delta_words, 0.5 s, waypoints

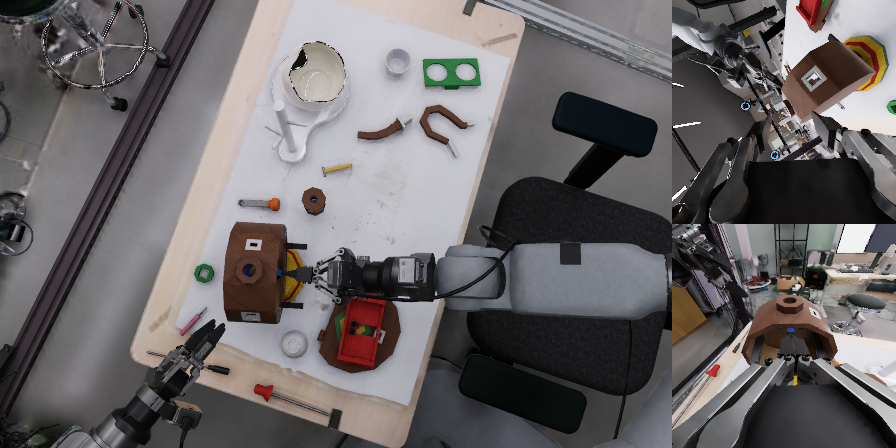R -78 841 29, -93 37 6, 6 0 100, 0. L -187 803 -56, 59 26 76, -45 89 5, 56. Camera 1037, 1 99 13, 100 -1 0

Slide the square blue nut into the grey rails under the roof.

R left 9 up 1 away 1 tipaway 0 L right 0 tipaway 0 open 1
